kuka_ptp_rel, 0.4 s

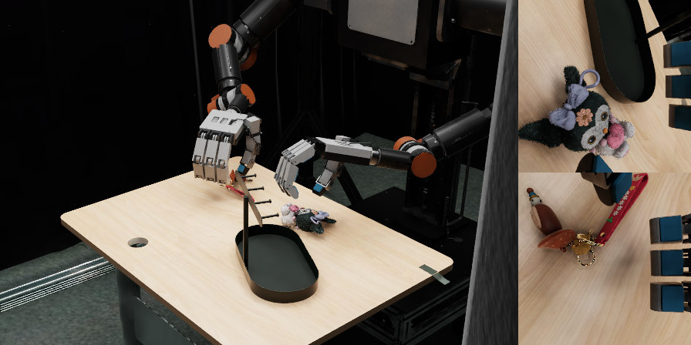R joints 133 -69 -5 67 -83 -38 -39, 443 -175 57, 0 1 -100, -100 -2 0, 33, tips -101 -65 137, -99 -111 135, -73 -126 131, -45 -140 127. L joints -70 -109 -68 75 -147 -38 8, 408 75 97, 37 -1 -93, 93 -1 37, 74, tips -101 56 141, -119 147 144, -89 159 142, -58 169 138. Camera 1582 1262 917, -59 -69 -42, -76 65 0

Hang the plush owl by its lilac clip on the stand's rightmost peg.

R: PTP_REL {A1 0.43, A2 -0.25, A3 -0.87, A4 -0.85, A5 -0.61, A6 -0.07, A7 0.92}
R: GRIP(36.5)
L: PTP_REL {A1 -0.02, A2 -0.97, A3 -0.89, A4 -1.91, A5 -0.68, A6 -1.59, A7 1.85}
L: GRIP(77.8)
